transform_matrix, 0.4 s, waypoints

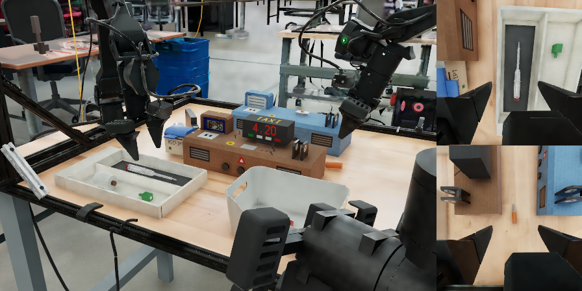R 50 -208 110, 0 35 -94, 100 -2 0, 79. L -179 188 66, -2 -16 -99, -100 -5 2, 79. Camera -844 -372 426, 81 45 -38, 49 -87 -1
right matrix: 0.015 1.000 0.003 0.050 0.938 -0.015 0.346 -0.208 0.346 -0.003 -0.938 0.110; gripper: 0.079
left matrix: 0.055 -0.998 -0.016 -0.179 -0.986 -0.051 -0.161 0.188 0.160 0.025 -0.987 0.066; gripper: 0.079

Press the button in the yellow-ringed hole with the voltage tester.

right matrix: 0.014 1.000 0.002 0.050 0.938 -0.014 0.347 -0.208 0.347 -0.003 -0.938 0.110; gripper: 0.080
left matrix: -0.001 -1.000 0.002 -0.189 -0.986 0.001 -0.165 0.190 0.165 -0.003 -0.986 0.059; gripper: 0.080
